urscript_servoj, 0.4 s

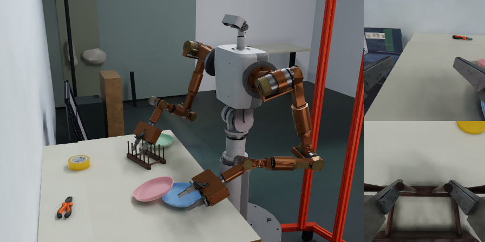R joints 108 -94 -99 -105 8 80 7, 449 -176 75, 57 23 -79, 36 -93 -1, 62. L joints 106 107 -90 -116 19 30 -16, 419 471 136, 93 2 -38, 2 -100 0, 84. Camera 854 1612 906, -32 -88 -34, -94 35 0
servoj([1.8886, -1.6398, -1.7331, -1.8395, 0.1322, 1.4049, 0.1283]) # right
rq_move(67) # right
servoj([1.8552, 1.8739, -1.5724, -2.0252, 0.3259, 0.5298, -0.2794]) # left
rq_move(1) # left

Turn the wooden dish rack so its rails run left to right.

servoj([1.8931, -1.6292, -1.7497, -1.8377, 0.1300, 1.4028, 0.1471]) # right
rq_move(66) # right
servoj([1.8572, 1.8686, -1.5742, -2.0277, 0.3218, 0.5269, -0.2803]) # left
